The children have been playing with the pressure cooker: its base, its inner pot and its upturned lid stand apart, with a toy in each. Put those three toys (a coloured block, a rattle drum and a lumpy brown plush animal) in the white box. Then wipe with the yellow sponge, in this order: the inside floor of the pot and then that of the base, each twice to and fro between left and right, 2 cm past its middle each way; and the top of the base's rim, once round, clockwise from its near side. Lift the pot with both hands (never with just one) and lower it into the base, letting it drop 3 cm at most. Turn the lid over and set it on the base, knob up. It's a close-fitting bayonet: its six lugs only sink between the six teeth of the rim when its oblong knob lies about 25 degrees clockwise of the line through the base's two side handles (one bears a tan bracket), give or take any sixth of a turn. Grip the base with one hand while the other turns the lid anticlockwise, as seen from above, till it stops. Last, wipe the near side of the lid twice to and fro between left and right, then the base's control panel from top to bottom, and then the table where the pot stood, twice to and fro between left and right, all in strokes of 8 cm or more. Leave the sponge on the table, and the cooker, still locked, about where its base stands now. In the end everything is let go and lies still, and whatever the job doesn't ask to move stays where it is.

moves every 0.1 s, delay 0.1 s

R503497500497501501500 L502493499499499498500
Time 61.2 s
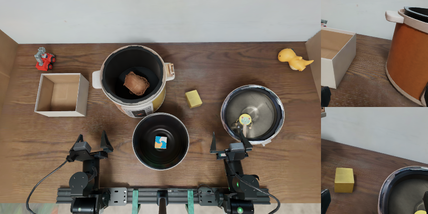C574 R561667275492507599598481509092 L433675275489516598598486513092

R505495501495503501500 L503487499497498497500
R508495502490504502493 L512481498493500496500
R511488502489506502493 L520474498492502495500
R515489503486507502491 L528474498489504495500
R518491504484508502494 L532475498487504495500
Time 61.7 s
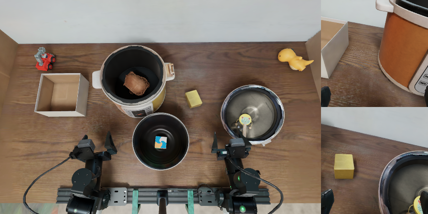C574 R563672276495524597598484509084 L440674274495530595598485510092

R514489504490507501500 L521478500493501496500
R512488505492506500494 L521478500494500497494
R514490505490506500494 L526481498491501498494
R514489505491506500500 L526480500492502498500
R514489505490506499493 L527479500492501498500
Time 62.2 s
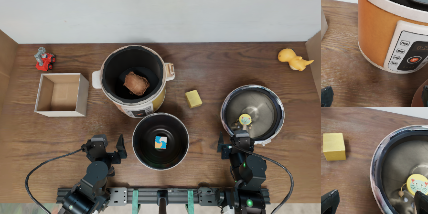C574 R568675276502547588599488504074 L454671272505549587599486502087

R514490506489505499493 L531481498490502499500
R515489507490505498500 L532481500492502499500
R516490507490505498494 L534482500492501500495
R516491507489505498494 L537484497491502501495
R516490508490504498500 L536484498492502500500
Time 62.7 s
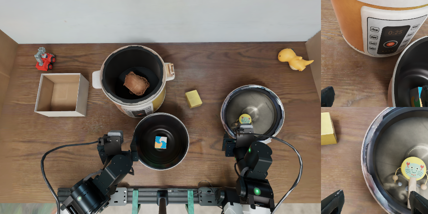C574 R573678277507565576599490500064 L467668269509566575600491496084

R516491508490504498493 L537487497491501499500
R517491508490504498493 L539491494489502499500
R517491509490504498500 L541493493489503498500
R518492509489504499494 L542499490486502499495
R519493509488505499494 L543505488484502500495
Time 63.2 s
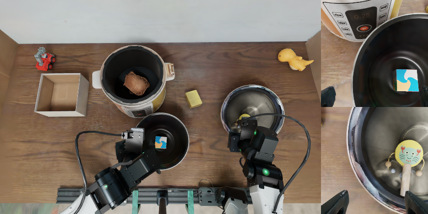C574 R578682277509581558600492496054 L481669266507579561600497492082

R517492510491504498500 L539505490486501499500
R518493510490503498493 L534510489487500499500
R518494509489503498493 L528512488489499500500
R519494511490503498500 L526513489490499501500
R515493510494502497500 L520509492492499500500
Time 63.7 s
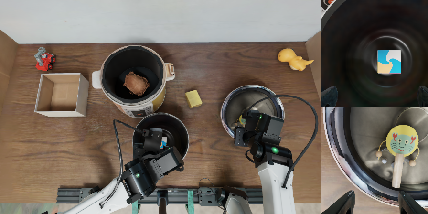C574 R583685278509592538599493493044 L493675261503590544600502490078

R516494509493502498493 L515501496496499498500
R517495508491503498493 L510496498
R518496509491503498500 L508495499
R516496509493502498500 L507495500
R513496507494502499494 L507495500
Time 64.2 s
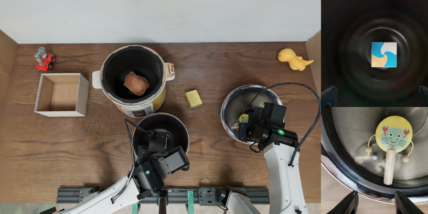C574 R587687279509597522599493490037 L496677259501592539600502492078

R512497505493502500494 L507495500
R511499504492502500500 L506496500
R511500505492502500500 L503498500
R509497505495501500500
R508495507
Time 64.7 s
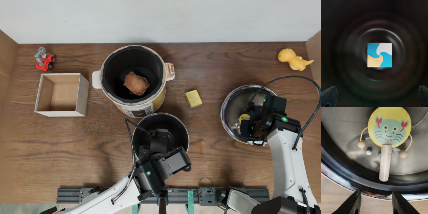C574 R590690278507599508599494488032 L497676259503592539600500491078

R507493507
R506493507
R506493506
R506493506
R505495505
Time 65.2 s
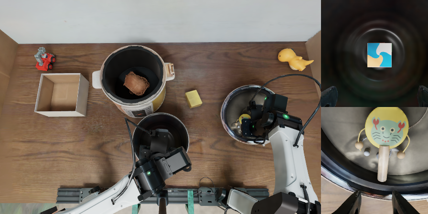C574 R591689279507599508599494488032 L497676259503592539600500491078

R503498502
hold
hold
hold
hold
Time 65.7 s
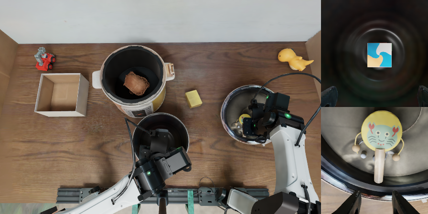C574 R592688280508599508599493488032 L497676259503592539600500491078

R498509496 L497514503497501503500
R497519491 L493528506495502505500
R497526490501500501500 L494540510494502505500
R497527489501500502500 L491547513492502505500
R497518493 L491538510493502505500
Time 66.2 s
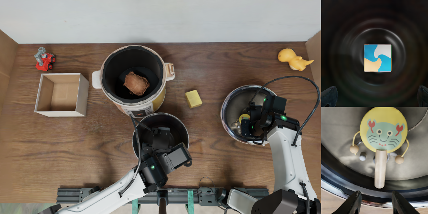C574 R592693279508599509599493488032 L499683262502593537600501491078

R496518493502499502500 L491539507493502504500
R496521494502499502500 L492542507494502502500
R495519492501500503500 L490538505495501503500
R495518492500500503500 L488536501495501504500
R495519493 L490534500496501502500
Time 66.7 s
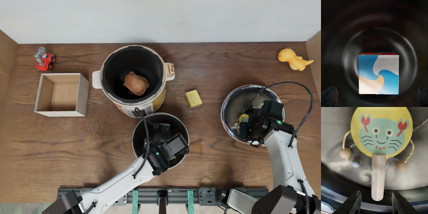C574 R593699279509599511599492487032 L499697266501595531599502489078

R495520493 L489535500497500502500
R494520491499499503500 L487534498497500503500
R498514495500500501500 L494523499499500501500
R502509499501500499500 L501513501500499499500
R501507499 L500508501
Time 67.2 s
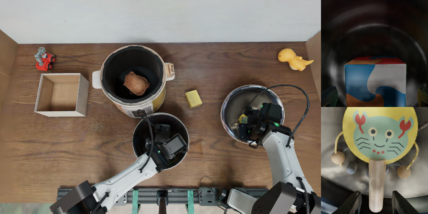C574 R594703279510599514599492487032 L500706266503595531599501489078

R499507496 L497507499
R498507495 L495506499
R498507495 L495505499
R498507495499500501495 L495505499499499500495
R498507495499500501495 L495505499499499500495
R497507494498500501490 L495505498499500501490
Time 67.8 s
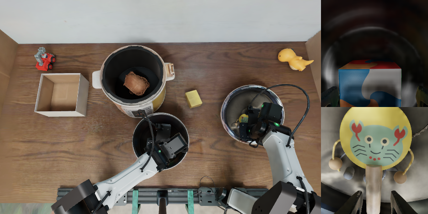C574 R595703280511598515599491487028 L501707267504595531599500489075

R497505495498500501490 L495504499499500501490
R498503498499500501490 L497503500500500500490
R499501499500500500491 L498502500500500500490
R499501499500500500492 L498500501500499500490
R499501499500500500493 L499499501500499500490
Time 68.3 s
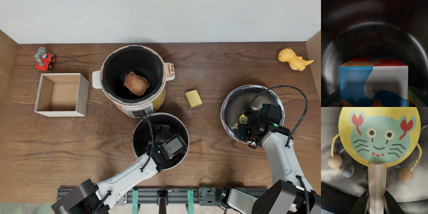C574 R594704279510599514599492487014 L500708266503595530599500489057

R499501499500500500495 L499499501500500500490
R499501499500500500495 L499499501500500500490
R499501499500500500505 L499499501500500500495
L499499501500500500495
R500488510502501500500 L505482505503499497495
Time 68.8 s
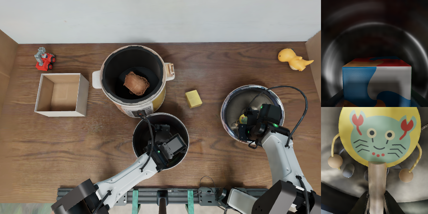C574 R594704279510599514599492487014 L500708266503595530599500489051

R500475522504502499500 L510464510505499495505
R500457525506502498500 L511448511508500495500
R499444528509501497500 L512436514512501494500
R493436523514500497500 L506431512515501495500
R489429519519500498500 L501430510516500496500
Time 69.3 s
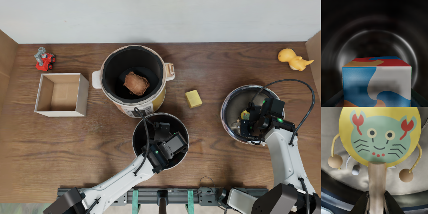C574 R593696282510599514599492486014 L499697267504595532599500490051

R489438513520499498500 L500435509515500497500
R491453510517499498500 L502443508514501497500
R491467507513498499500 L503453506512501497500
R491476505510498500500 L503460504511501497500
R491479504509498500500 L504465504510502497500
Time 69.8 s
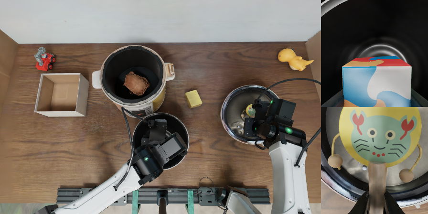C574 R591680283513594530599491486014 L496679269504590542600499491051

R492484503507498501500 L502468502508502498500
R494488504505499501500 L501472501507502499500
R495490504504499501500 L501474501506502499500
R496490504504499501500 L502475501506502499500
R496491504504499501500 L502475501506502499500
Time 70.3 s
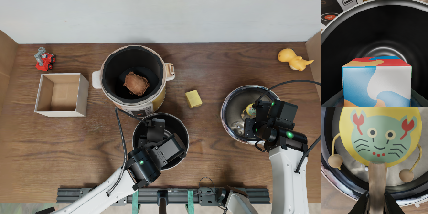C574 R590678283513593533599491486014 L495673269503589545600501492051

R496490504504499500500 L502475501506502499500
R497491504503499500500 L502475501506502498500
R498493503 L503478501506502498500
R499494503 L504480501506502498500
R500495503 L505483502506502498500
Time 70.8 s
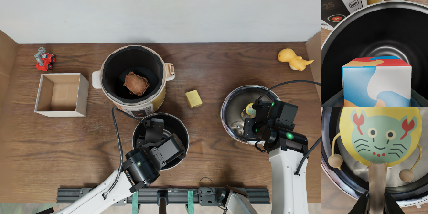C574 R589677283512593535599492487014 L493670268502589545600502492051

R500495503 L505483502506502498500
R500495503 L505483502506502498500
R501495503 L505483502506502498500
R501496502 L504486502505502498500
L502492501503501499500
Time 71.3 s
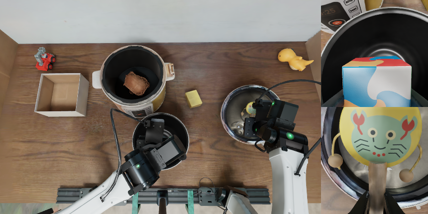C574 R589676284512592536599492487014 L494668269504588548600501491051

L501497500
hold
hold
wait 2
R497501499500496499500 L496497501496503499500
R493500500501492498500 L491495502492506498500
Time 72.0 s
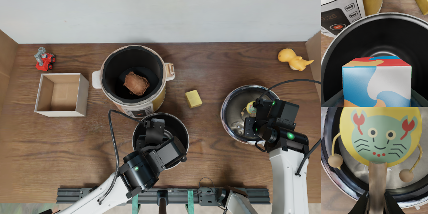C574 R589675285512592537599492487014 L494666269504587549599501490051

R487500501502489498500 L479490506490506498500
R484501501502487498500 L470488510489506498500
R485504500502488499500 L475489508490506498500
R485507499501488499500 L475492509490506498500
R483510498500487498500 L472495509488506498500
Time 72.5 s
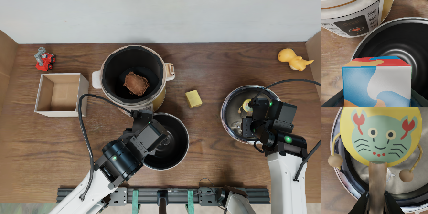C574 R585672286510590542599490498014 L484661273505591541599500487051

R481510498500486498500 L467495512488506498500
R481510498501485498500 L468496512488506496500
R481509498502485498500 L469498513489506496500
R480510498501485498500 L469500513488506496500
R485511497500488498500 L481503509490506496500
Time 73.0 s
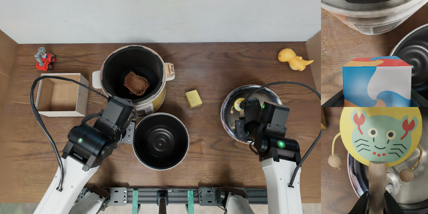C574 R578671287506587548598487513014 L467656278505595530599499487051

R485511498500488498500 L481504510492505495500
R484511497500487498500 L476504511491504494500
R481510498501486497500 L467504514491502494500
R486511497500489498500 L479505512493503494500
R486511497500489498500 L480507512493503493500
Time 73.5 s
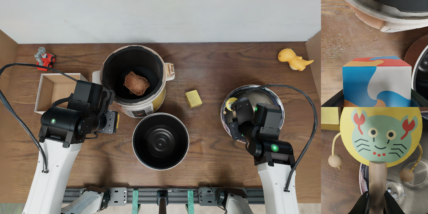C574 R571670288501585552595483526014 L453655283507598521599496487051

R485511497501488497500 L476508514493501492500
R481510498502486497500 L468509518493499492500
R486511497500489498500 L479509513494500493500
R486511497500489497500 L480510514496501492500
R485512497501488497500 L476511516496499491500
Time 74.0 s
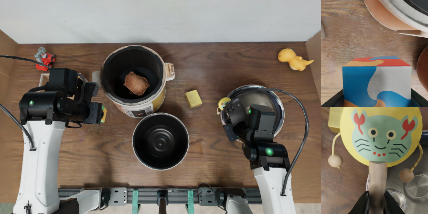C574 R565669289496583556590479537014 L441657289509598515599492489051

R482511497502486496500 L468513519496497491500
R487511496500489497500 L479513514496499492500
R487511496500489497500 L480514514498499492500
R485511497501488497500 L477514516499499491500
R482511497502486496500 L469516520500497491500
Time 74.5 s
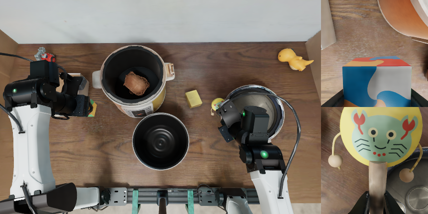C574 R560668290492580559584474548014 L429659295512598513599488493051

R486512497501489497500 L477516516500498492500
R487512496501489496500 L478517516501498492500
R485512497502488496500 L475516518502498492500
R482511497502486495500 L468519521503496491500
R487512496501489496500 L477518516502497492500
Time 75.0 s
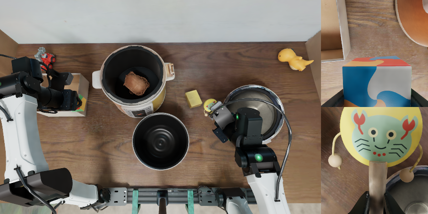C574 R553667291486577562575467557014 L417664301515598515599485497051

R487512496501489496500 L478519515503498492500
R486511496502489496500 L475518517504498492500
R482511497503487495500 L468522519505497492500
R488512496501490496500 L477520513503498492500
R487513496502489495500 L479521512503498492500
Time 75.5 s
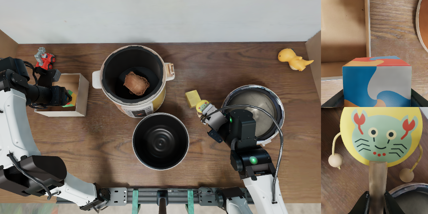C574 R547666291481574565566461564014 L404670307516597519599483500051

R485512496503487494500 L475521514505498492500
R483512496503487494500 L472522515505497492500
R481511496504485493500 L475530510502497492500
R478511496506484492500 L481535508500498492500
R477511496507483491500 L492542503496500493500
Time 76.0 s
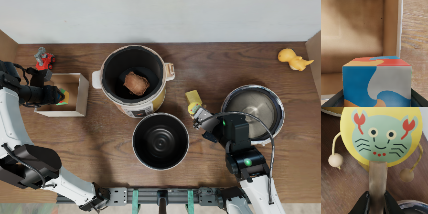C574 R539665291474569567553452570014 L394677311518596523598481503051

R479511496507484490500 L500548497492502494500
R487513497505489491500 L504541494492502494500
R486513497505489491500 L505545492490501494500
R483514498507488490500 L505548493490501495500
R478513497508485490500 L506552493490501495500
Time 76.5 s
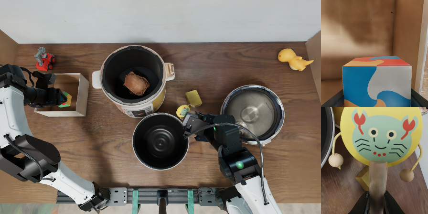C574 R529663291466563570536440571014 L391688312519597517598481502051

R477515496508484489500 L508554492489501494500
R476516496509484489500 L509551493489501494500
R475517496509485489500 L509548493490501494500
R475519495509485488500 L506532498494501496500
R475519495509485488500 L503517502498501498500
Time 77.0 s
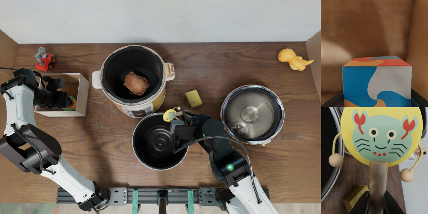C574 R517660291454553571516426565014 L391702311519598508598480503051

R475519495510486488500 L503510502
R474519495510486488500 L503509502
R474520494510486489500 L504508501500500497515
R473520494511486489500 L504508501500500496515
R472520493511486489500 L504507501500500496509
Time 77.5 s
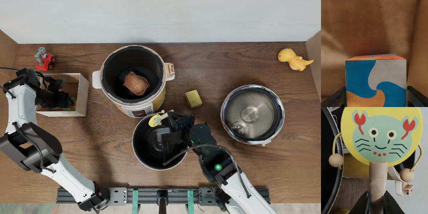C574 R503658289443543570498414551014 L391703311518598507598482502060

R471520492512486489500 L504507501500500496500
R473520492511487490500 L504492501504498496500
R475521491510488490500 L504476502509497495500
R481522492508491491500 L504470502511497495500
R478517492509490493500 L504457499513495497500
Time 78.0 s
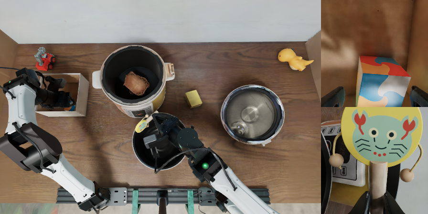C574 R490657286433534566485407533014 L391701313520598510598480501065

R474512492510489494500 L502451495513493498500
R476512492509489494500 L500457492511492498500
R472509492511489495500 L500459489510493503495
R468502493514488497500 L501463487508494507495
R474503494511491497500 L501471487505495507500
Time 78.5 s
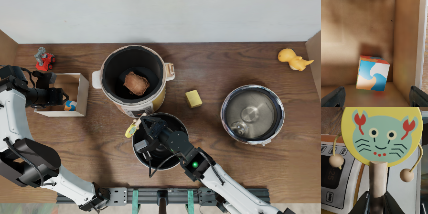C574 R479656283425526561480403516014 L392685313515595526599485501062

R476503494510491497500 L500475488504495510490
R477501494510492498500 L501482488503495511495
R476502495510492498500 L504485487501496511492
R481505495508493497500 L504487488501496509494
R484505495507495498500 L502491491501497507490
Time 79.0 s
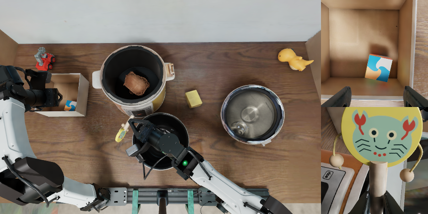C574 R469656281418519555478402502014 L391674311499594534600500503050

R487504495506495499500 L502496492500497506490
R488504495505496499500 L504499493499498505491
R489506496504496499500 L505499493499498505495
R489505495504496500500 L504497493500499505500
R489506495504496500500 L503496493501499504500
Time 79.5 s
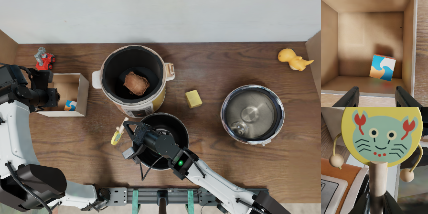C574 R465655279416515551479402494014 L392672311491593535600508502036

R491506496503497499500 L503497493501499504500
R494508497502498499500 L503498493
R496506499 L503500493
R497506500 L502501494
R497508500 L502501494
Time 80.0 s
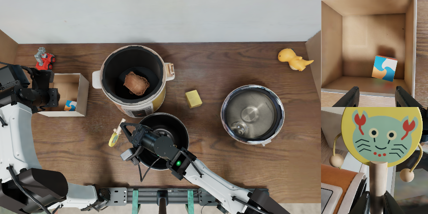C574 R463655277414512550481402491014 L393671311487592536599513502036

R497508500 L502501494
R498507500 L502500495
R499503500 L501499497
hold
hold
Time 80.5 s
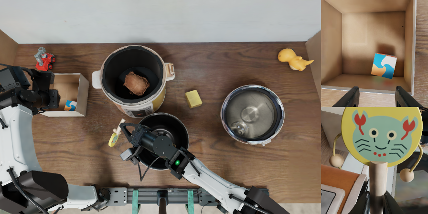C574 R462656277414513549480403490014 L393671309487592536599513503036

hold
hold
hold
L510496494500502497500
L519492489501505495500
L528486481502507494500
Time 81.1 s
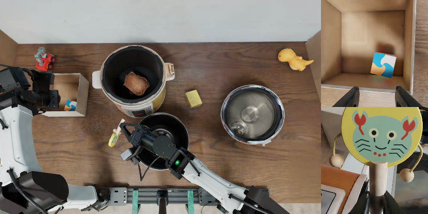C574 R462656277414513549480403490014 L394671308488593536599512503036

L534482479503509494500
L531485481503509494500
L531486481503509494500
L533489479502509493500
L536487476502510493500
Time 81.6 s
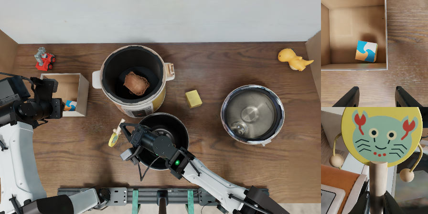C574 R462656277414513549480403490014 L404664298494592539600507497036

L527490485502509494500
L527490485502509495500
L530491482502509494500
L535488476502510493500
L527489484503508495500
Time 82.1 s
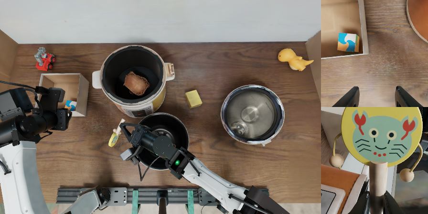C574 R462656277414513549480403490014 L415659289502591542599502490036

L527489485503509495500
L530492481502509494500
L534489476502510493500
L527490484503509494500
L527491484503510494500
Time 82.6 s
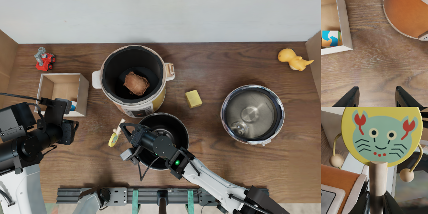C574 R462656277414513549480403490014 L425652280509588546598499483036

L531494481502511493500
L536491476502512493500
L528491483503510494500
L528494483503509494500
L531499481501510492500
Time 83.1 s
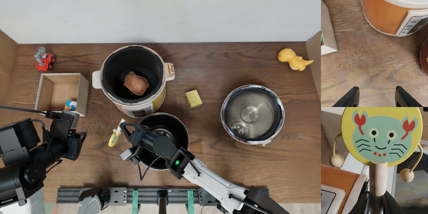C574 R462656277414513549480403490014 L435648271518585549596496473036

L533499479500510492500
L528498484501508492500
L525502488500508493500
L522505491499508494500
L520506493499508495500
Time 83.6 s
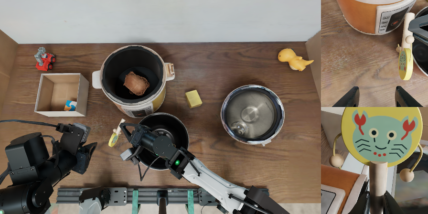C574 R462656277414513549480403490014 L445647263527582550592493463036

L517505495499507496500
L514504497500506496500
L513503498500505496500
L512503498500505497500
L512503499500505497500
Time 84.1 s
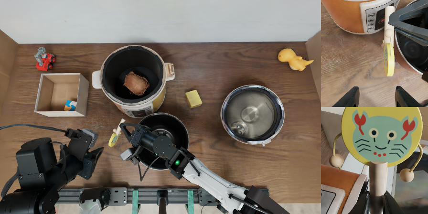C574 R462656277414513549480403490014 L450648260532581549589492456036

L512503499499505497500
L509502500499503497500
L506502501498502497500
L504501502498502498500
L504501502498502498500
